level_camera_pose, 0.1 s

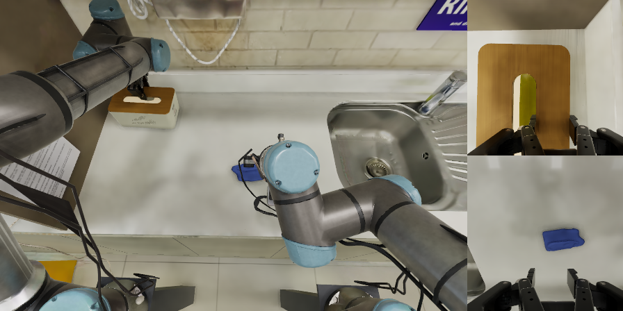R 85 582 290, 2 88 47, -100 0 4, 50. L -339 660 620, -3 100 3, 6 -3 100, 47. Camera 755, -2 88 47, 100 2 0
R521645323502588547400500504050 L415665405497600503506497600047

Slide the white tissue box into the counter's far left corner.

L413665407497600503502497600061
